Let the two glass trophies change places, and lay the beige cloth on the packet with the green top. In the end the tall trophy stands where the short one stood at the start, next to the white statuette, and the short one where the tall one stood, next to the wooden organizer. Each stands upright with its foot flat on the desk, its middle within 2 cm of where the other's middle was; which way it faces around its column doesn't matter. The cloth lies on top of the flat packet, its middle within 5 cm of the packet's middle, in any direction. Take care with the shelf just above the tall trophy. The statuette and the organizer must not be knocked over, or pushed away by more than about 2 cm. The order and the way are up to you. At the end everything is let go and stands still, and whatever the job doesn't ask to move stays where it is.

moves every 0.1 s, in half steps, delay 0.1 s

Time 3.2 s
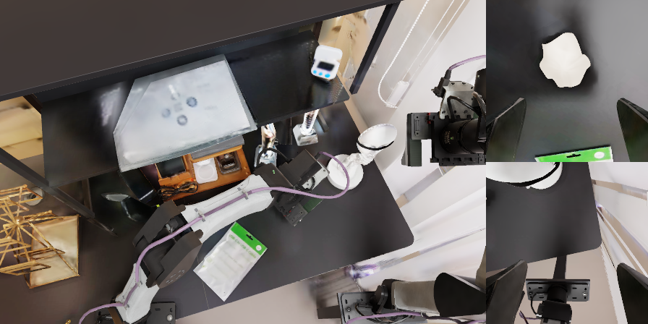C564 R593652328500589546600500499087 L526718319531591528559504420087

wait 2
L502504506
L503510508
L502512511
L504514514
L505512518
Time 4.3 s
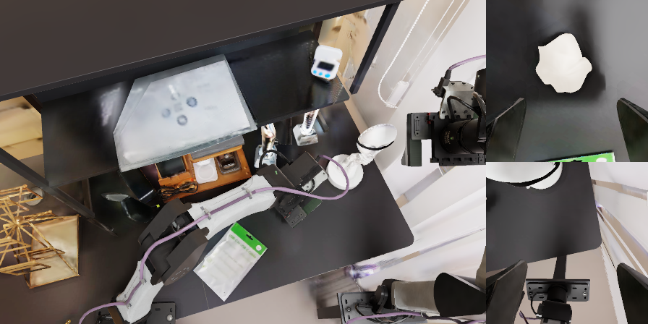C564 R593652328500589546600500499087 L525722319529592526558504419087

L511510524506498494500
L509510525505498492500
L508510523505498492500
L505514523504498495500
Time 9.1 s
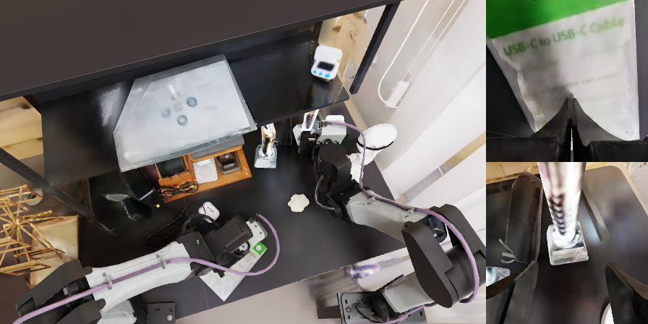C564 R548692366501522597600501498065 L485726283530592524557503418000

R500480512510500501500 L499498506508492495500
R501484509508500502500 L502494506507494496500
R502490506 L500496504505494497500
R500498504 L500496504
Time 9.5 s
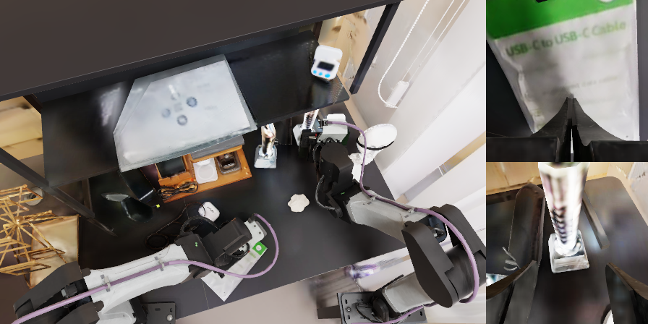C564 R548689367501518598600502499065 L485727283531591527559504419000

L501496502
R500504500 L501496502
hold
hold
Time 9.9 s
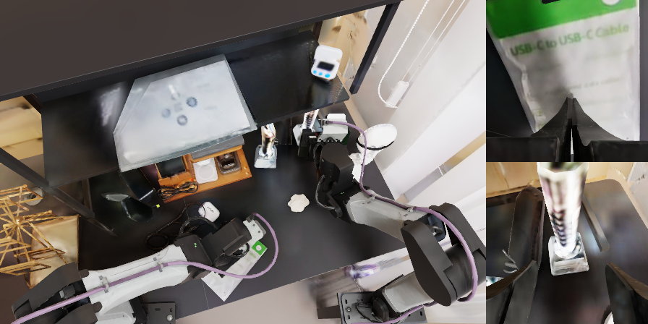C564 R548689368501517599600502499065 L485727284531591528560505420000

hold
R499474491493500500500 L508476505500502500540
R501450483488500500500 L513454508500502500540
R501402468478500500500 L538430530500500500540
R500358455473500503500 L561416546500498500540
R499348443466500503500 L580444565497496502540
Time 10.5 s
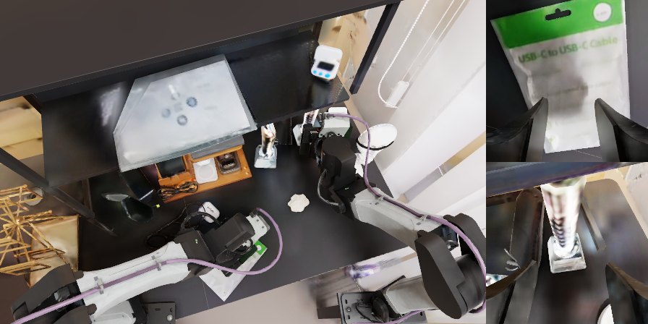C564 R548680367501521598600501499065 L491719287534589531560504420053

R502376430457500499500 L584490572492492510522
R505438427451500494500 L584524574488490515500
R505480427449498490500 L585530581490488514500
R506516436459498491500 L591520586492486510500
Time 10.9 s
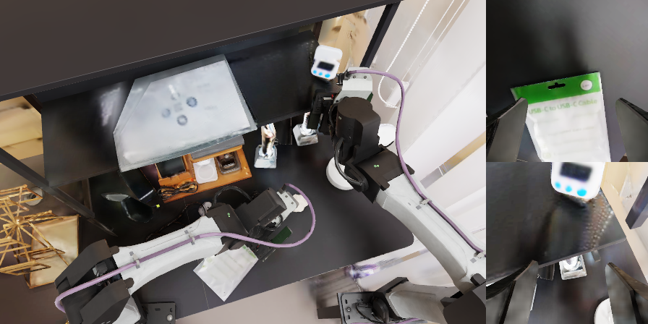C564 R548652365501528596600505497065 L508714299535588531562504421084

R505526449470498493500 L594518590494486509500
R501530461478498495500 L585522583494486509500
R498518468486498497500 L573528576493486512500
R495506474490500499500 L547532558492488513500
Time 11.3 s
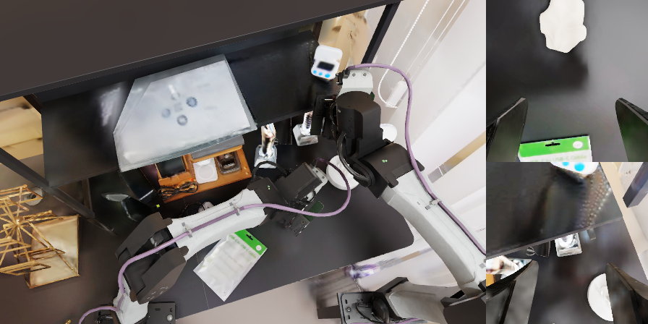C564 R549655360502539592600501498065 L528714313535587534566503425084

R495502477493500500500 L529534545491490515500
R497496481 L501534523491492515500
R502490489 L486534511491494515500
R504486495 L475534502490494514500
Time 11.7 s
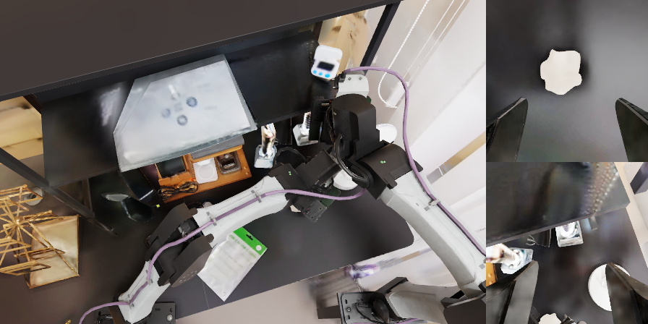C564 R548657358501544590600501499065 L537714320533588535568503427084

R503486498 L479532504492496513500
R503486498 L483530506493496512500
R504490500 L484530508492496510500
R503494501 L485526507494496509500
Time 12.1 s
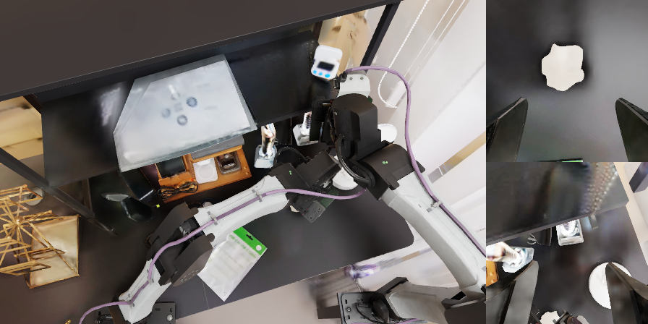C564 R548656357501544590600501499065 L536715320531589534569504427084

R504498502 L488518503496498505500
L496506498
L503500498
L503498498
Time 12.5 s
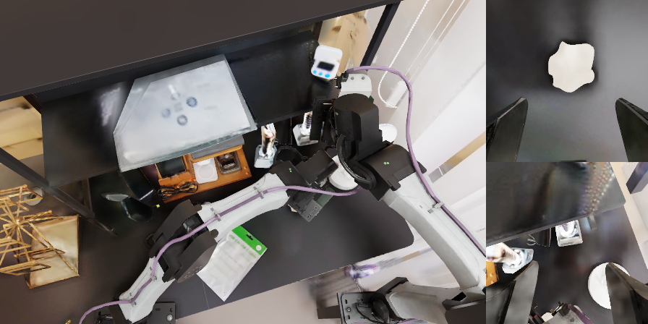C564 R549655357501543590600501498065 L534718321527591532570504428084

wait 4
L508512505
L511526510
L517540515
L523550521
L525546524502502499500
L527534528504502495500
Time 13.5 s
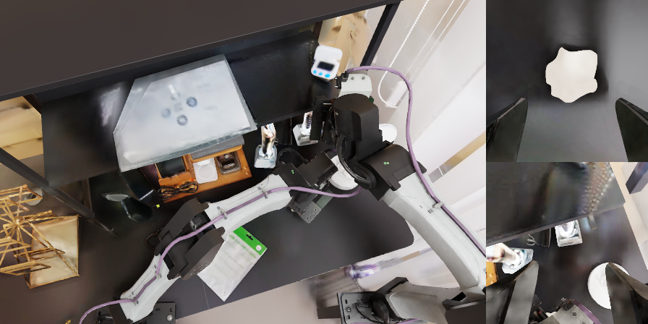C564 R549655357502543590600501498065 L534724321525592530570505428084

L524514525505502492500
L519502521505502492500
L515498519505502492500
L514498517504502495500
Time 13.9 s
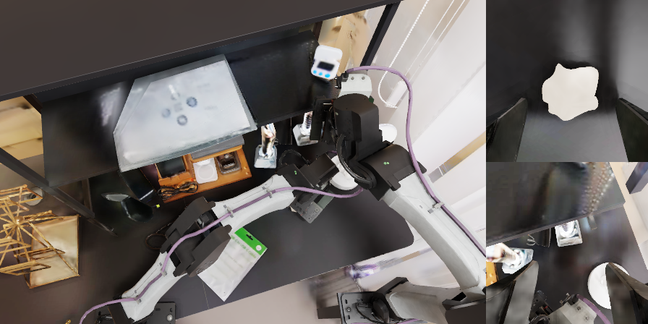C564 R549655357502543590600501498065 L536728322525592530570505428084

L511500514504502495500
L510500515504502495500
L508502512
L505504508
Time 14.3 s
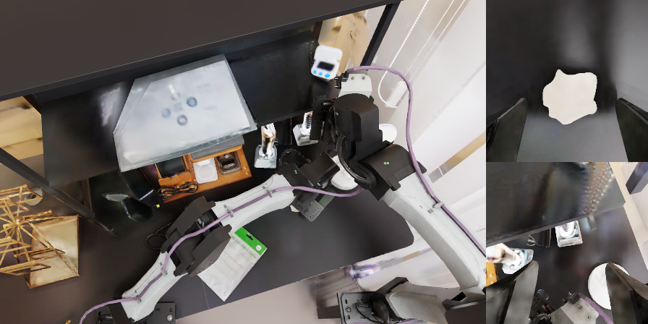C564 R549655357502543590600501498065 L537727323527591532570504429084

L502504503
hold
hold
hold
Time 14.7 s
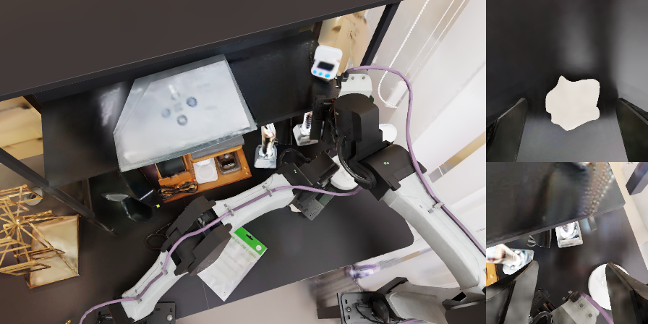C564 R549655357501543590600501498065 L537728324527591532569505428084

hold
hold
L499500498498500501460
L499500498498500501460
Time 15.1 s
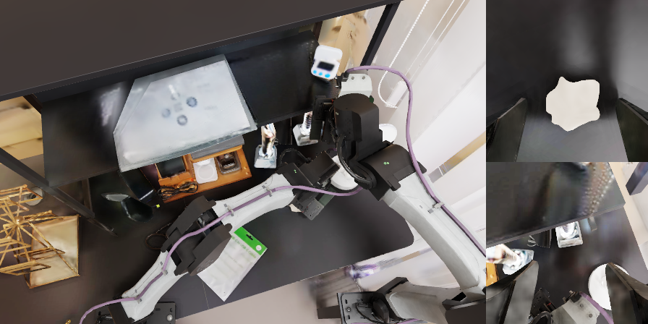C564 R549655357501543590600501498065 L537728325528590532569505428069

L499500498498500501460
L499498498498500501460
L499498498498500501460
L499500498498500501460
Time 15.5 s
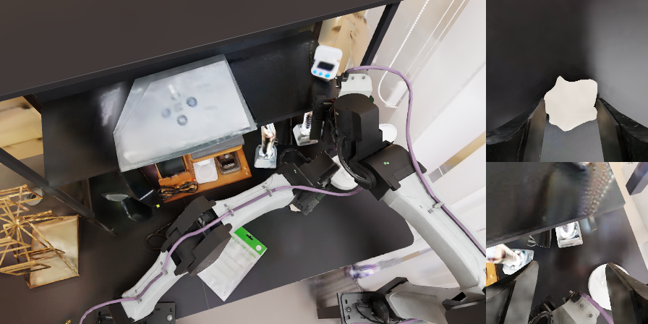C564 R549655357501543590600501498065 L538728325528590533569505428047

L498502497498500501460
L495504496
L495504496
L495504496
L495504496
